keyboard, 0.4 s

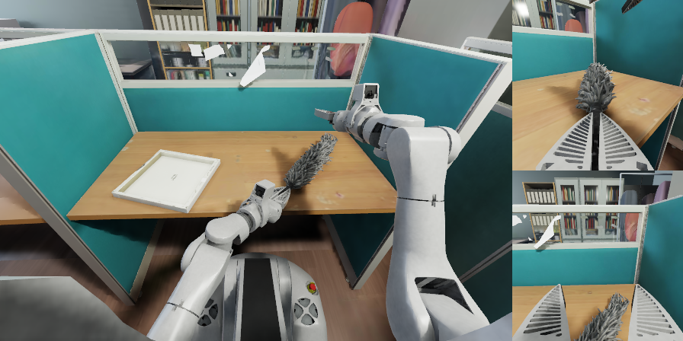R 279 280 685, -2 26 97, 100 0 2, 119. L 117 513 532, 57 28 77, 80 1 -60, 8. Base. Camera 561, 1 62 78, 100 -2 0

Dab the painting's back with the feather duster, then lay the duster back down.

L> d4 f23 w1 z37
